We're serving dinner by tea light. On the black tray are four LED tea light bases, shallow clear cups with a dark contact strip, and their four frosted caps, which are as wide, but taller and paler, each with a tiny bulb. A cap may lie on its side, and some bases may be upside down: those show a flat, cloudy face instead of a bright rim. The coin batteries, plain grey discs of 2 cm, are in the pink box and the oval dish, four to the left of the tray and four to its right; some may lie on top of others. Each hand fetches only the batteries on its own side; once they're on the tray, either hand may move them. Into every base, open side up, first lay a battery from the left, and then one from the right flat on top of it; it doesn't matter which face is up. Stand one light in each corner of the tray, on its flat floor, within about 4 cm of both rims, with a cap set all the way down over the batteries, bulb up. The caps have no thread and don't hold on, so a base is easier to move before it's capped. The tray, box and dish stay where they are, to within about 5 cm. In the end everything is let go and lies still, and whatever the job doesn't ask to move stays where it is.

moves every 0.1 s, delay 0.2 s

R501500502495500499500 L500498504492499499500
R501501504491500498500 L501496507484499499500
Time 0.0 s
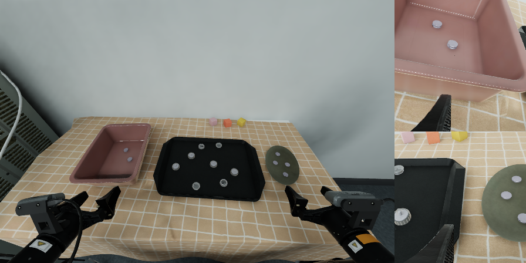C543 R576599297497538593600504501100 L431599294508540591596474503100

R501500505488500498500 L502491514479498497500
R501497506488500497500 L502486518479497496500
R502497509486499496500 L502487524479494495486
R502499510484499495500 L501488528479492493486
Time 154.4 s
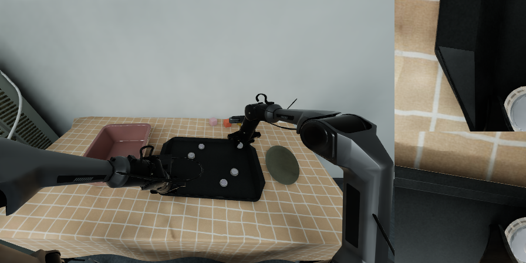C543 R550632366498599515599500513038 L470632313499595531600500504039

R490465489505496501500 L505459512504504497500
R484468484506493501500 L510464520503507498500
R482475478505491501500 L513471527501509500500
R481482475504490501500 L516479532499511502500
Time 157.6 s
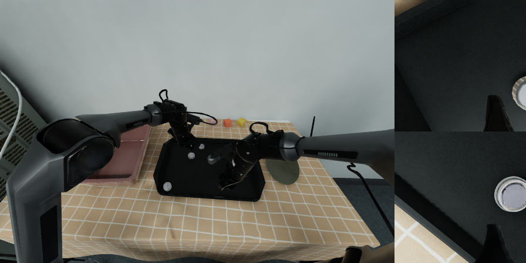C543 R528624313493599510577499564042 L488620353512597521587500450039

R495496506502500502500
R496497505
R497497504
R499498502
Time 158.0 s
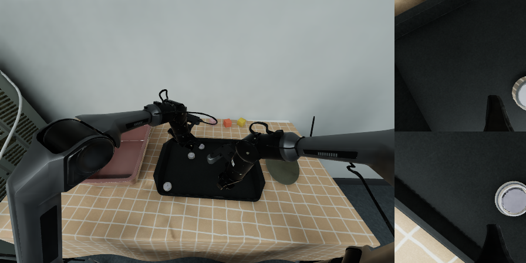C543 R527624314492599511577499564042 L488620353512597521587500450039

hold
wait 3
R495506506
R490510510501500501500
R488512512
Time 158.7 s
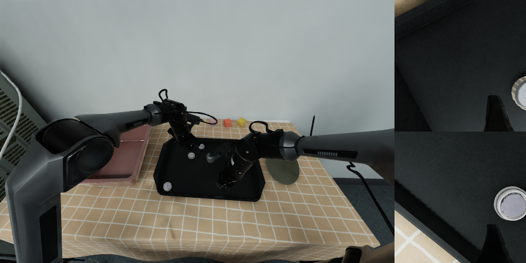C543 R526624315492599512577499564042 L488620353513597521587500450039

R490510510
R495510505
R498510501
R500511499
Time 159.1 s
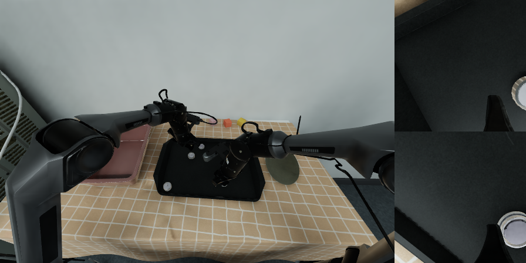C543 R523627319491599512577499564042 L488620353513597521587500450039

R502511497
R503512496498501499500
R503512495
R503511496
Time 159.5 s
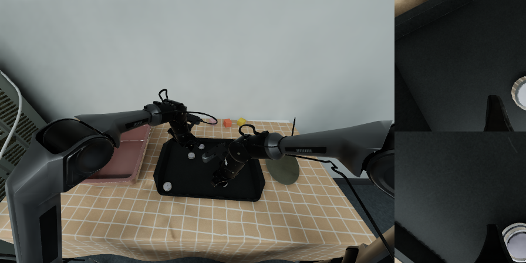C543 R523630319490599513577499564042 L488620353513597521586500450039

R503508496
R502505496
R502503496
R502503497
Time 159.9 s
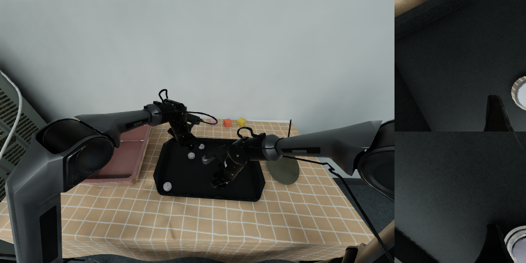C543 R523632319491599513577499564042 L488620353513597521586500450039

R502503497
R502503497
R502503497
R502502498
R502502498
R502502498500500499477 L505496503
R501502498500500499477 L510493505501501500500
R501495499500500500487 L515494508500502500500
R501488500500500500493 L516500509
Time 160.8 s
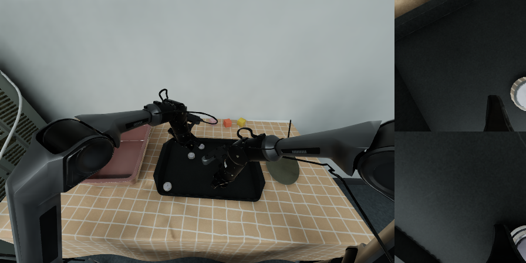C543 R522632318490599512577500563026 L489618353514596522586500449039

R509479498502501501493 L514506508498502502500
R516471496504503502493 L513508507497502502500
R527474494504505502490 L512508507497502502500
R534480492502507501490 L510507507498502502500
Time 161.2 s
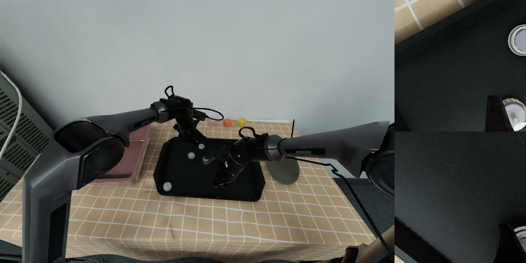C543 R524628317490599513578500563027 L495618357514596522585500447039

R537488491501508500490 L509507506498501502504
R535492491500508499490 L508507505
R524494494500506500490 L505506503
R520495496500505500490 L504506502
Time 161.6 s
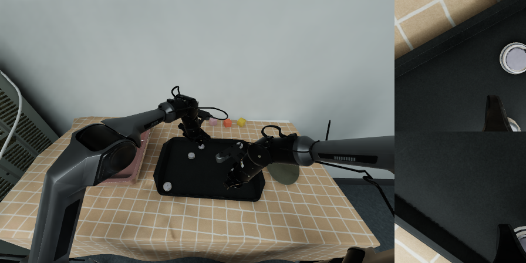C543 R535625313490598515583500556026 L499619359514597521584500446042

R518495497500505500490 L503505502498501502500
R517495497500504499490 L503505502
R514496497500503499490 L502506502
R512497498500503499490 L502506501
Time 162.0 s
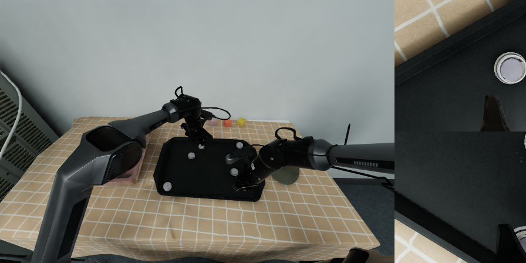C543 R542625311492599514586500551026 L500619360514597521584500445042

R511497498500503500490 L501506501
R510497499 L501506501
R506499500 L500508500
R503501501501500500490 L499510499
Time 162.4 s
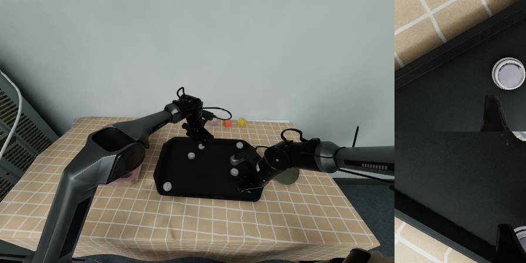C543 R545625310493599513588500548026 L501620361514597520583500445042

R501502503 L498511499
R500501504 L498510499
R500500504 L498509500
R500499503 L499507500
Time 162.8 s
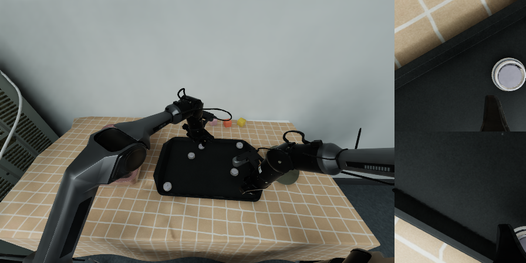C543 R546626309493599513588500548026 L501622361514597520583500445042

R500498503 L499506500
R500498503 L499506500
R500498503 L499506501
R500498503 L499505501
R500499502 L499503500
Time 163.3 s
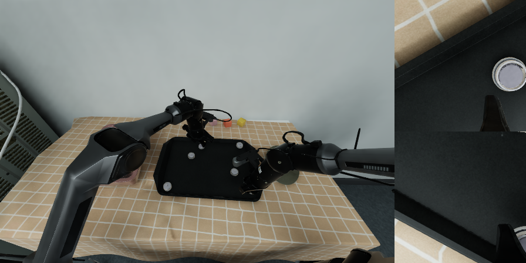C543 R546626310493599513588500548026 L501623360513597519583500445042

R499499502
R499499502
R499499502
hold
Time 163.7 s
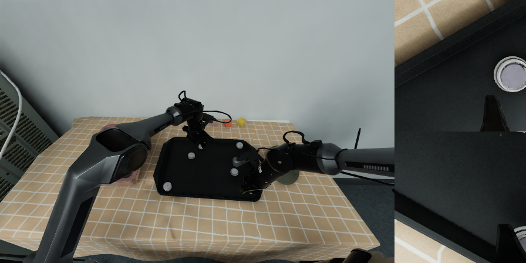C543 R546626310493599513588500548026 L501624360513597519583500445042

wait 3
L504504507
L508507512
L510510514
L505510508
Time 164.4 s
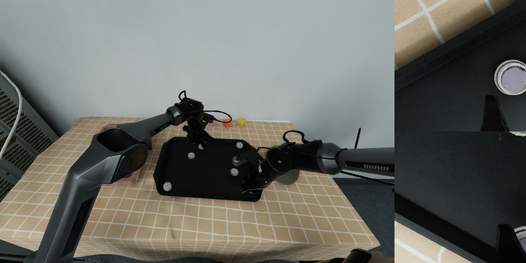C543 R546626310493599514588500548026 L503624363514597521583500445042

L501511502
L499511499
L499511499
L499512499
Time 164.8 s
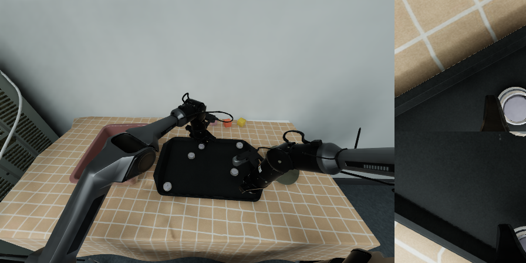C543 R546626310493599514588500548026 L504627365513597520583500445042

L499514499
L499514499
L499513499
L499510499
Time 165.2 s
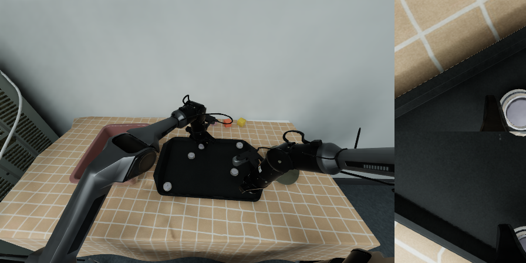C543 R546626310493599514588500548026 L504630365513597520583500445042

L499507499
L499505499
L499505499
L499505499
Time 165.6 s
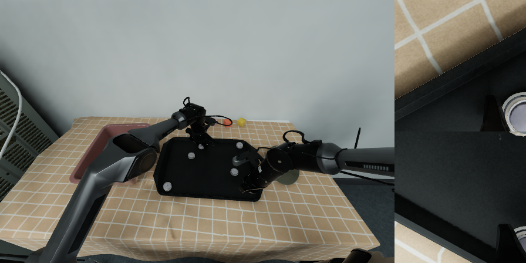C543 R546626310493599514588500548026 L504631365513597520583500445042

L499504499
L499503499
hold
hold
hold
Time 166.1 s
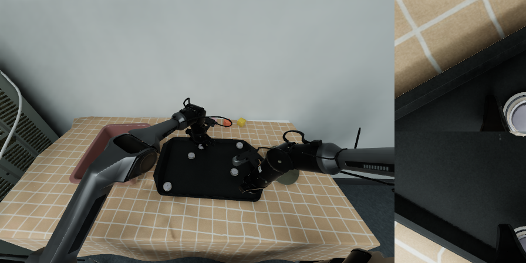C543 R546626310493599514588500548026 L504632364513597519583500445042

R498507501 L500500500500500500477
R495513503499500499490 L500500500500500500477
R496515502 L501492501500500500487
R497514501 L501484501501500500491
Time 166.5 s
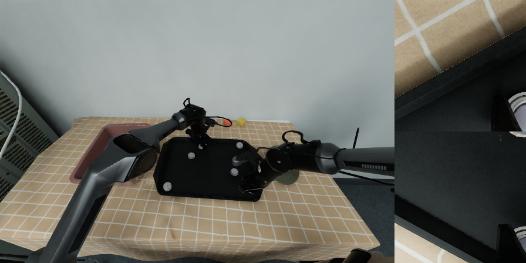C543 R546628311493599513588500548026 L504632364513597519583500445028

R498510500 L495477502502503499492
R499508499 L489473503502505499492
R500506497 L480474503502509499490
R501505496 L474479503501510500490
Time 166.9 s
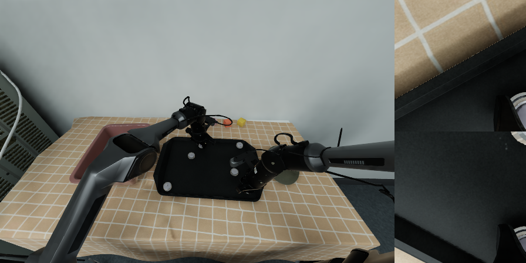C543 R545631312493599514588500547026 L504628365513597520582501443028

R501504495499499499514 L470486502500511500490
R501503495499499499511 L470490503500512500490
R501493496500499499507 L471492503500513500490
R501484496 L472492503500513499490
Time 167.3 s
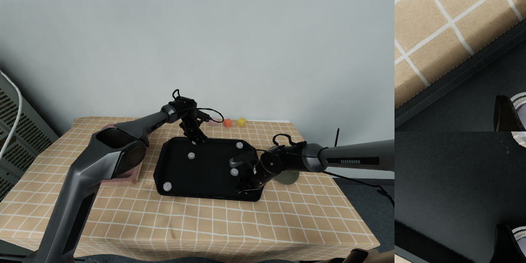C543 R544632312493599514588500547037 L494625366514597518575501434028

R498475500505499502500 L472492503500512499490
R495469505509500505500 L473493502501512498490
R489473514511500505505 L475493502501510498490
R485480519509500505505 L479494502501509498490
